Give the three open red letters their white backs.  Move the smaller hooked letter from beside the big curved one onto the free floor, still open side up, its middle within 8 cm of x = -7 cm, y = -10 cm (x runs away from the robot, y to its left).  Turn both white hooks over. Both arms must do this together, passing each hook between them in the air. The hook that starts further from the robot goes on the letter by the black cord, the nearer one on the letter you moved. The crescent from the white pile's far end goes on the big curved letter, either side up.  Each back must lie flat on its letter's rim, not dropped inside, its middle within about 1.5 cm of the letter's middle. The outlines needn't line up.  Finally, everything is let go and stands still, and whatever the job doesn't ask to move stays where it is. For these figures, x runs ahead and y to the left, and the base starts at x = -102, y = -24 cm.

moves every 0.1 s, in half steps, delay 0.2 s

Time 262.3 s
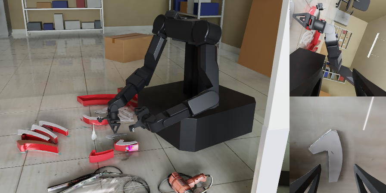C520 R450719673500600500465500594069e490636729 L488660618449499586470407481053e584631596

R498514503
R499518506
R501518503
R502512501
R500510500
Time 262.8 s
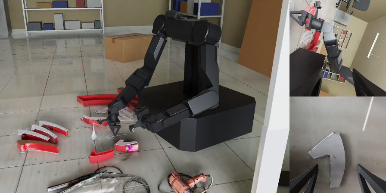C520 R449722673500600501465499594070e490636726 L488660618449499586470407481053e584631596

R499512502
R499512502
R501510503
R499508502
R499506502
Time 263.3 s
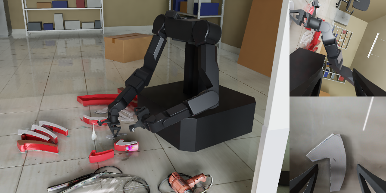C520 R449724673500600501465499594070e490636725 L488660618449499586470407481053e584631596

R500504500
R500506500
R500506500
R500506500
R499504502
